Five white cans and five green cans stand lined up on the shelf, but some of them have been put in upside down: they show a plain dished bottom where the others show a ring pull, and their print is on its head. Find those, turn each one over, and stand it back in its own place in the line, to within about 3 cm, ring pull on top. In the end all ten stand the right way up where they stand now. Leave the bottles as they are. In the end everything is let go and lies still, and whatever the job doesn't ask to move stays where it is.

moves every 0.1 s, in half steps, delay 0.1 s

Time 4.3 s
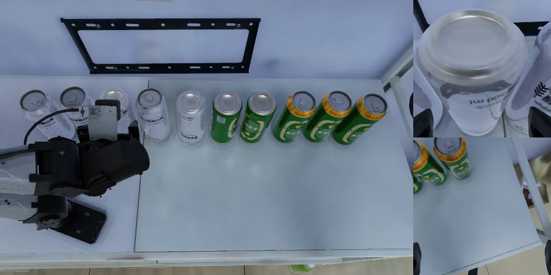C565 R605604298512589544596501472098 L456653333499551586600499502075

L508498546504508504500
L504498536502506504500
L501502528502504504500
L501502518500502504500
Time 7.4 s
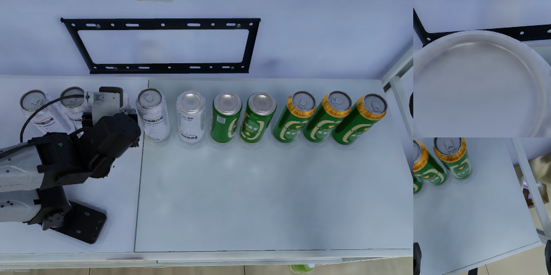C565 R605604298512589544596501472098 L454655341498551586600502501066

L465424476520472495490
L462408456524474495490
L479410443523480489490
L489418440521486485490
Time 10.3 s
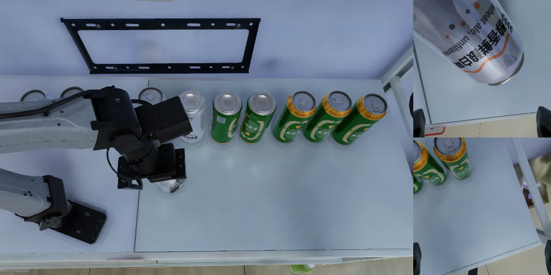C565 R605604298512589544596501472098 L482660299515598486599485504091

L473492523532644530500
L473490527530646533500
L474488531526646537500
L474486533522646541500
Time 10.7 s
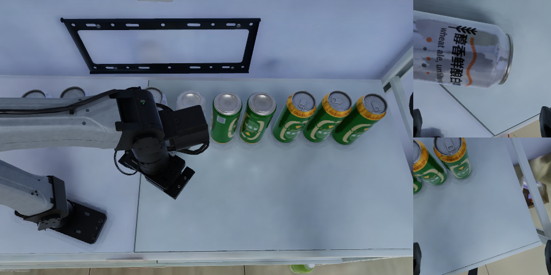C565 R605604298512589544596501472098 L482659303498600497579499439093

L476484535516644545500
L476482535513644549500
L478480537509642556500
L478478535505642560500
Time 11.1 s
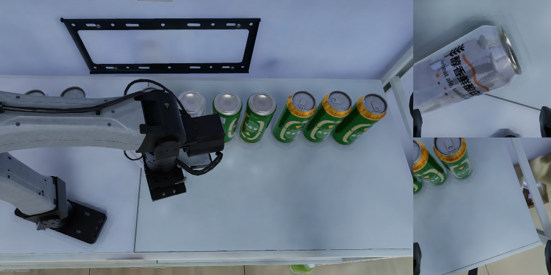C565 R605604298512589544596501472098 L482658307484598512522515404093

L480478535499636564500
L480476533497630566500
L483476529495612562500
L485476523495594556500
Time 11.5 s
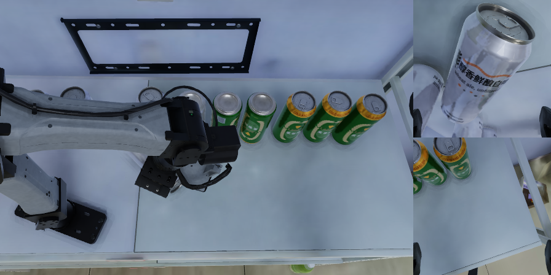C565 R605604298512589544596501472098 L483657311472592527457513411093

L487478515496566544500
L486482509496544534500
L486484505497524524500
L486486501499512516500
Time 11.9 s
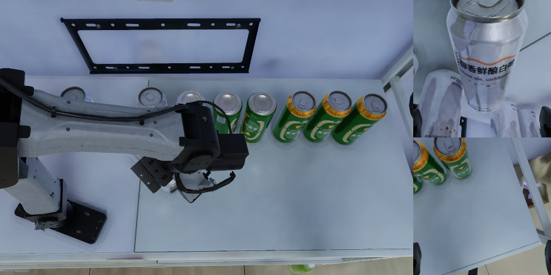C565 R605604298512589544596501472098 L483656313468588535430503429093

L490496497498502508500
L492504494498496502500
L492504494
L490504495
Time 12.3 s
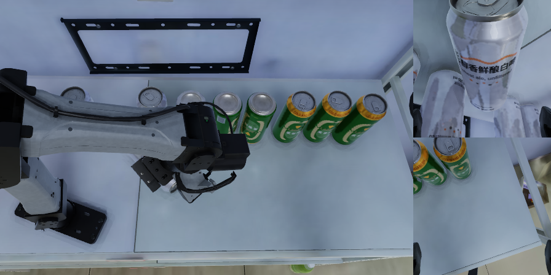C565 R605604298512589544596501472098 L484656313468588536429503430093

L486500495496498506500
L484500495496498506500
L484498493496498508500
L484498493498498508500
L484498493498498508500
L484498495498498508500
L484498495498498508500
L484498495498498508500
L484498495498498508500
L484498495496500508500
L484498495496500508500
L494520496498500504500
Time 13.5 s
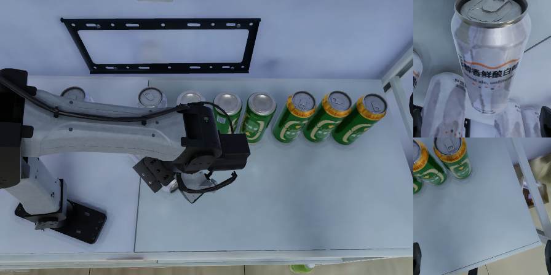C565 R605604298512589544596501472098 L485657313469588535429503429093

L506544500500502498500
L506572500500504498500
L508590500
L502588500
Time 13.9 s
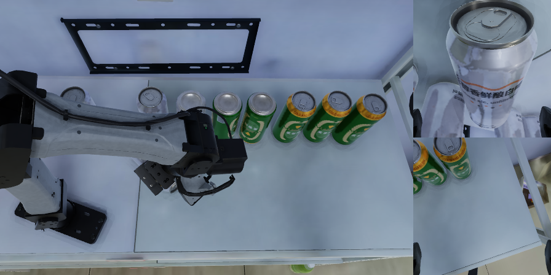C565 R605604298512589544596501472098 L484664313469588535429504429093

L500578498500504502500
L498556498
L496542498498504504500
L494528498498504506500
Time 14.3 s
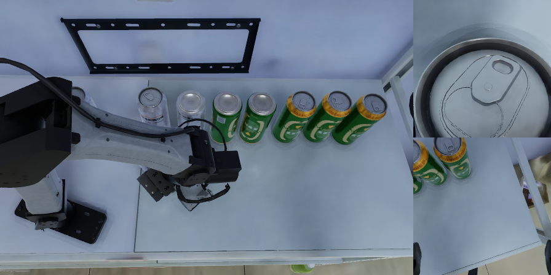C565 R605604298512589544596501472098 L483675313469588535429503429093

L492518496498504506500
L488512497498504508500
L488506497498504508500
L488496497498502508500
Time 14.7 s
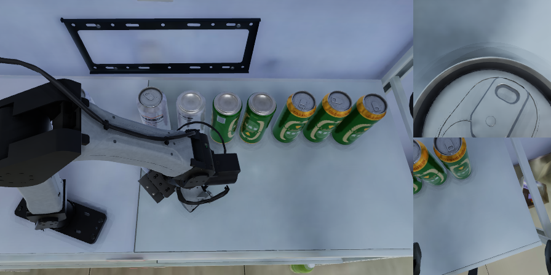C565 R605604298512589544596501472098 L484678313469588535429504430093

L486490495498500508500
L486490495498500508500
L488490495498500508500
L488490497498500508500
L490490497498500506500
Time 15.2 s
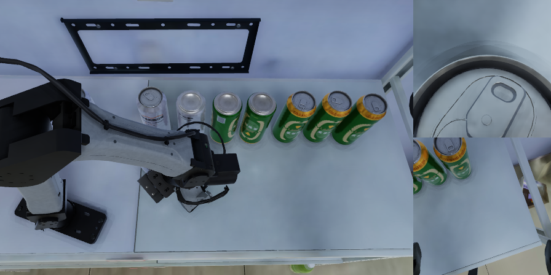C565 R605604298512589544596501472098 L483678313468588535429503430093

L492492496498500506500
L492492496
L492492496
L492492496
L492492496
L492492496
L494492496
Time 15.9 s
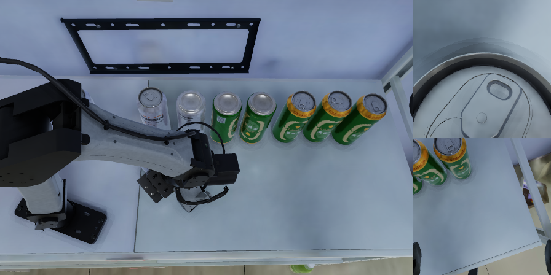C565 R605604298512589544596501472098 L482677313467588535429502430093

L498494498
L498496498
hold
hold
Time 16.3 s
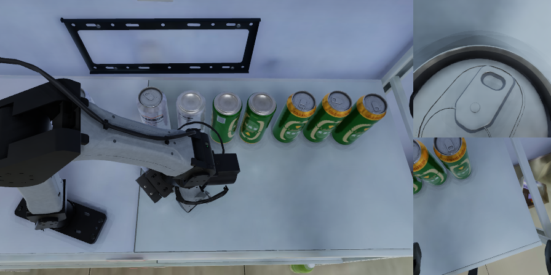C565 R605604298512589544596501472098 L482677313466587535429500430093

hold
hold
L502500498500500500460
L502500498500500500460
L502500500500500500460
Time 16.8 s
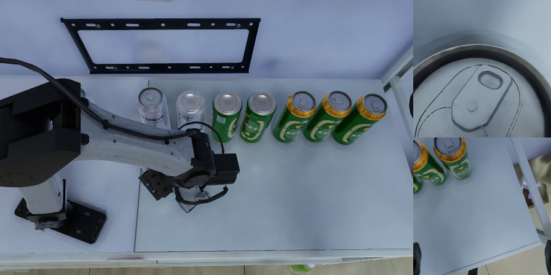C565 R605604298512589544596501472098 L482677312466587535429500430072

L502500500500500500460
L502500500500500500460
L502500500500500500460
hold
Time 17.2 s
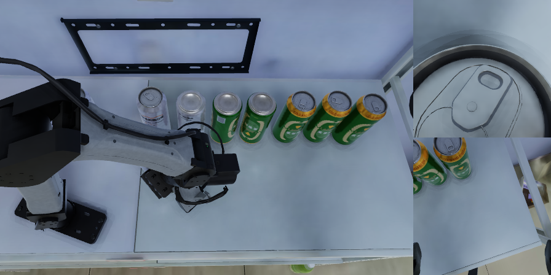C565 R605604298512589544596501472098 L482677312466587534429500430066

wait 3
L488472505504500506490
L474446509507502514490
L473404517520488507490
L467368526534476498490
L454372532559450473490
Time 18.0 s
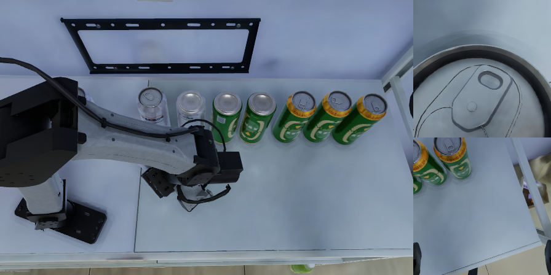C565 R605604298512589544596501472098 L482672312464587534432500427066

L438390539578428452490
L440418543583414434490
L452438548582408420490
L463444552582410412490
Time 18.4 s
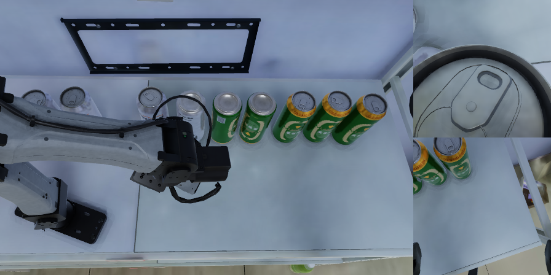C565 R605604298512589544596501472098 L477659315472584546464535414066

L467442552581412404490
L465438552579414400490
L463436554575416398490
L465436556573420392490
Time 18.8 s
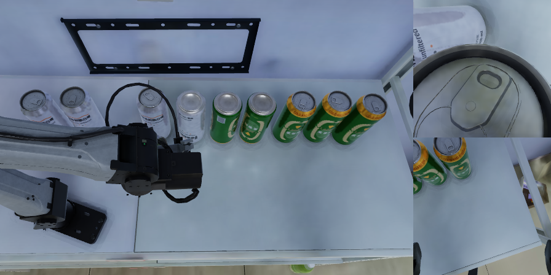C565 R605604298512589544596501472098 L470653318482578560522563426066

L465436556573422390490
L469436556572424384490
L473432557572426382490
L475434557570432378490
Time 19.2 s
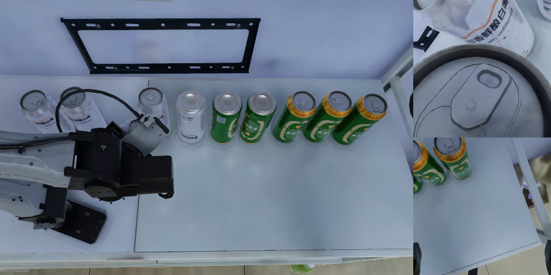C565 R605604298512589544596501472098 L463649322491568573575553460066

L477434557568436378490
L483442563559446393490
L491446569551456407490
L508452584541478440490
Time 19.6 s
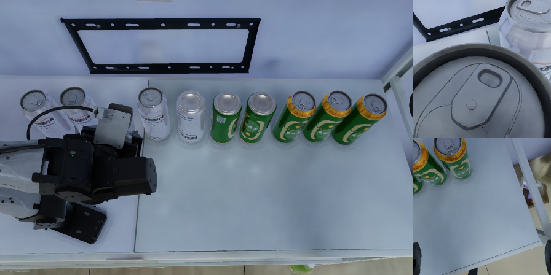C565 R605604298512589544596501472098 L458647326498556583599513493066

L523456595532498468490
L521464597527502483490
L521474593525502487490
L515484567523500487490
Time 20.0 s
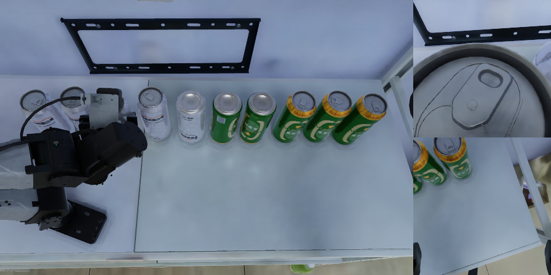C565 R605604298512589544596501472098 L456650337498553585600501501066

L510492548519498489490
L510482534519498487490
L507478528519496485490
L503482520515496489490
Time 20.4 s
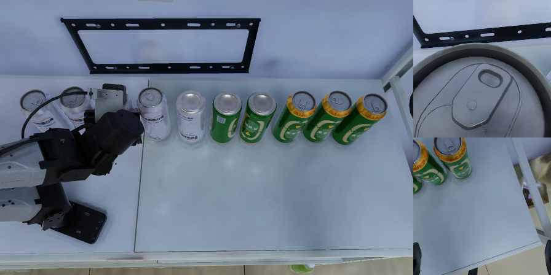C565 R605604298512589544596501472098 L456654342498552585600503500066

L501488514514496491490
L499494510510496494490
L496498508508498496490
L494498506506496496490
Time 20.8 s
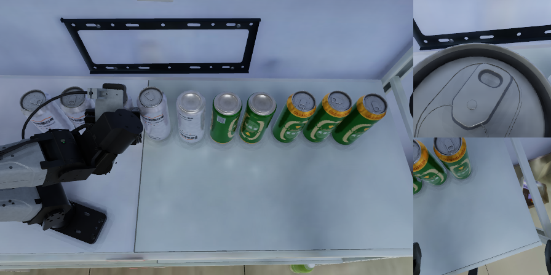C565 R605604298512589544596501472098 L456654343498552586600503500066

L490496503506494498490
L490496505506494498490
L490496505506494498490
L488496505506494498490
L490496505506494498490
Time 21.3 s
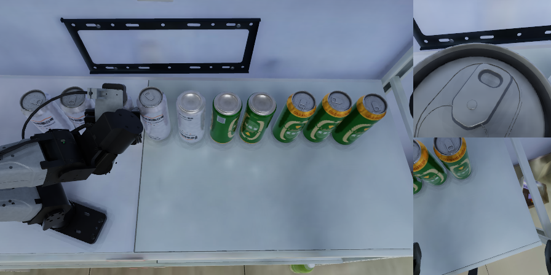C565 R605604298512589544596501472098 L456654343498552586600503500066

L490496505506494500490
L490496505506494500490
L490496505506494500490
L490496505506494500490
L488496505506494500490
L488496505506494500490
L488496505506494500490
L488496505506494500490
L488496505506494500490
L490496505506494500514
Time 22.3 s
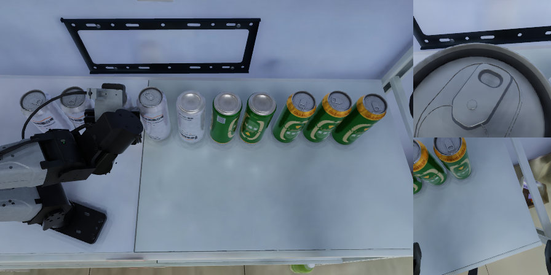C565 R605604298512589544596501472098 L456654343498552586600502501066

L492496504506496500514
L492496504506496500513
L498498502
L500496502
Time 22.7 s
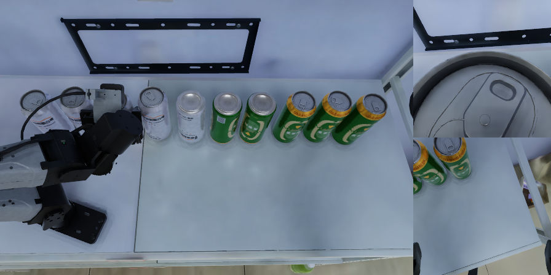C565 R605604298512589544596501472098 L454654343496550586600504503078

L502496502
L502496502
L502496502
L486498491502492498500
L469498480502484502500
L464488456504482502500
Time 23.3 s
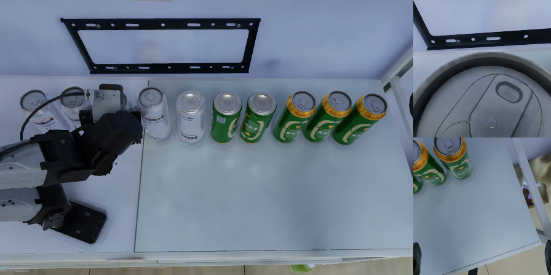C565 R605604298512589544596501472098 L453654342494550586600503505079

L467478440506484502500
L485472433504488494500
L497472436501490486500
L543490438491494476500
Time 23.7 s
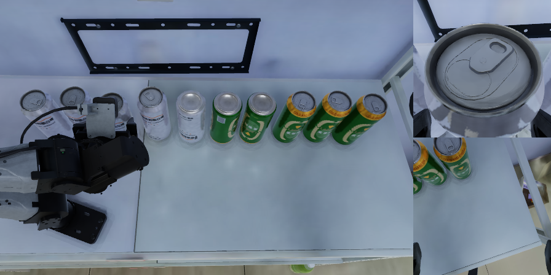C565 R605604298512589544596501472098 L453652333494550587600501506079

L585508438481500471500
L630480461507508474500
L661446484535514476500
L664426494556516489500
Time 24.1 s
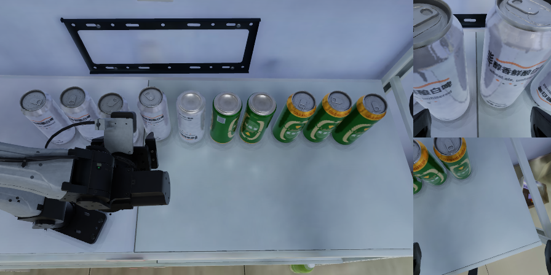C565 R605604298512589544596501472098 L468651324503552586600495500079

L656420494566516499500
L632432489562512505500
L609444484556508505500
L575458486542504504500
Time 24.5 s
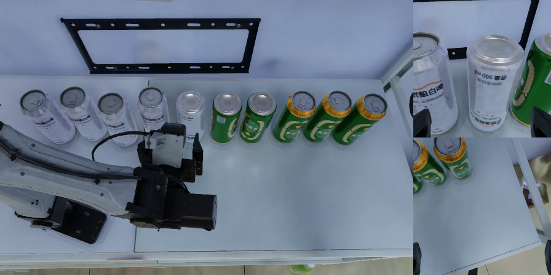C565 R605604298512589544596501472098 L492643322511527596599496490079

L553470487528502503500
L528480493516502503500
L516488495508502504500
L500504500502500506500
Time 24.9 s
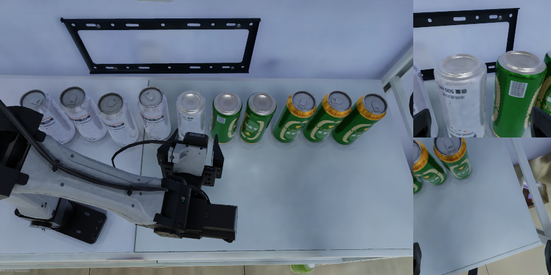C565 R605604298512589544596501472098 L500640321512515598599498488079

L490514503498500508500
L490514503498500508500
L490514503498500506500
L494510500
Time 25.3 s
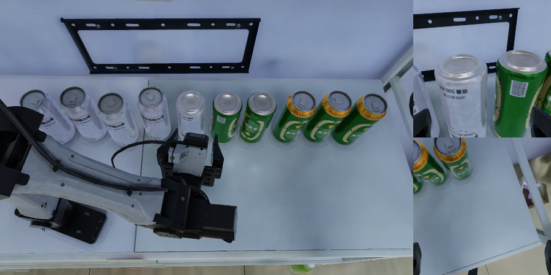C565 R605604298512589544596501472098 L500640321512515598599499488079

L496510500
L496508500
L496508500
L496508500
L496508500
L496508502
L496508500
L496508500
L496508500
L496508502
L498524508500498500500
L501540514500494494500
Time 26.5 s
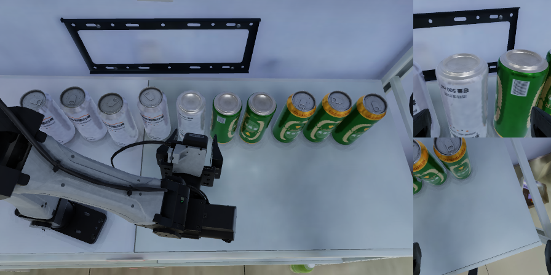C565 R605604298512589544596501472098 L500641321512515598599499488079

L501568522502490494500
L500588532504486494500
L490604539506484496500
L484604541506484494500
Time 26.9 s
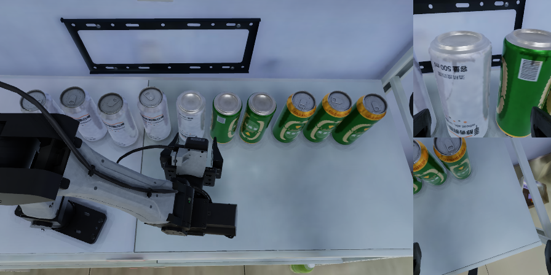C565 R605604298512589544596501472098 L500651324508514599600499492079

L491582553510478492500
L497558562513474489500
L497534568516472491500
L495518566518472495500
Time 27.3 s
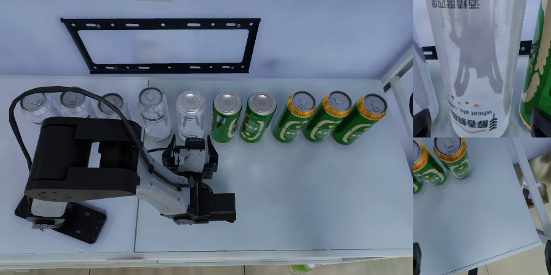C565 R605604298512589544596501472098 L497666332496511599600500504079

L491510553514478499500
L490508541508484504500
L493504526504490506500
L495502518504494506500
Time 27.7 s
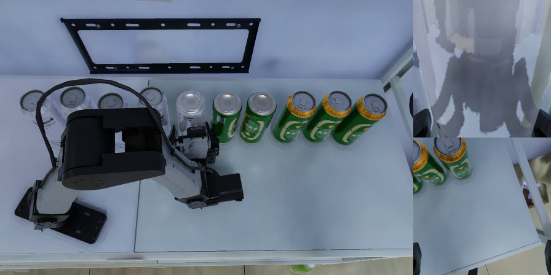C565 R605604298512589544596501472098 L496668340484507599599497516079

L499504510502496506500
L498506506502498506500
L496508502498500508500
L494512498496500508500
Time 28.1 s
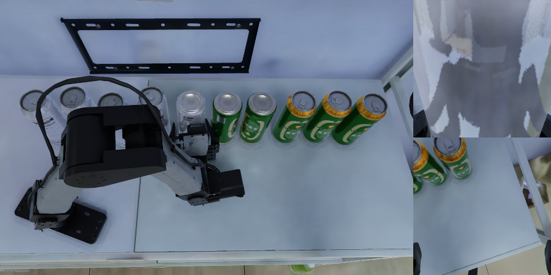C565 R605604298512589544596501472098 L496667341483506598598497517079

L492512498496500508500
L494512498496500506500
L494512498496500506500
L494512500496500506500
